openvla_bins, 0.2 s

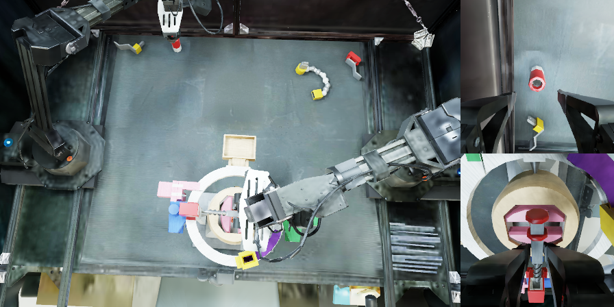R 16 129 756, -24 23 94, -8 96 -25, 13. L -172 -363 1053, 0 28 96, 4 96 -28, 50. Camera 1008, 0 -27 -96

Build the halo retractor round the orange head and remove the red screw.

123 127 128 126 129 126 0 129 127 127 129 128 127 221
